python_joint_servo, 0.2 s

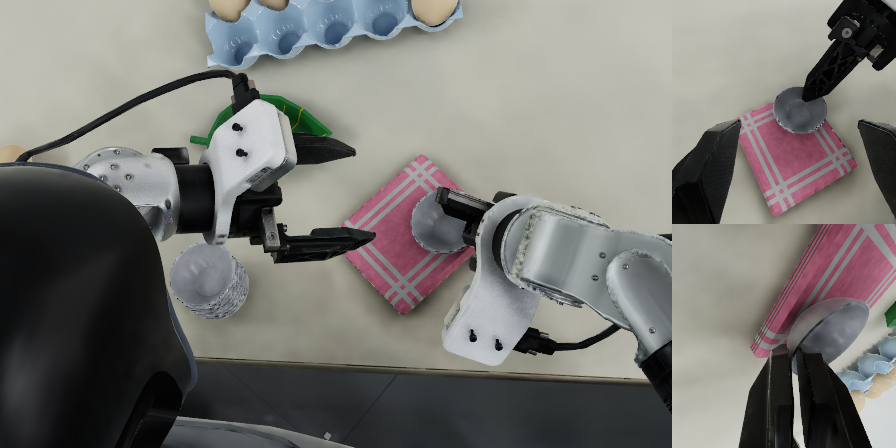R joints -26 -55 25 -19 -54 -35 47, 264 -102 30, 42 44 -80, 13 84 53, 4. L joints -43 40 -21 -33 -38 63 -27, 255 -18 110, 28 -81 -51, -94 -33 1, 67. Camera -17 -195 727, 36 27 -89, 12 -96 -24
right.servo_j([-0.449, -0.962, 0.439, -0.324, -0.938, -0.609, 0.819])
right.gripper.move(0.004)
left.servo_j([-0.753, 0.699, -0.364, -0.572, -0.670, 1.096, -0.467])
left.gripper.move(0.067)

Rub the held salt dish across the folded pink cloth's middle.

right.servo_j([-0.464, -0.902, 0.473, -0.344, -0.954, -0.567, 0.890])
right.gripper.move(0.000)
left.gripper.move(0.068)
